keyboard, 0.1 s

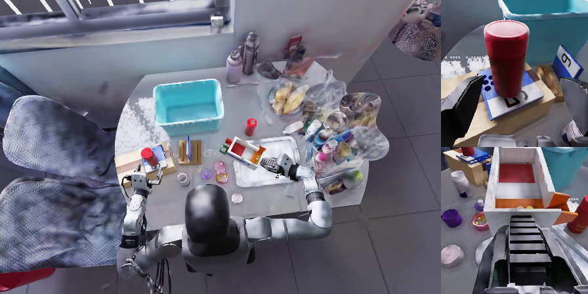R 172 901 297, -84 35 41, 44 1 90, 22. L -285 900 275, 11 26 96, 99 0 -12, 78. Camera 1068, -1 93 37, 100 1 0

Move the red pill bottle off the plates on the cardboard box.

R> x22 L> a2 r1
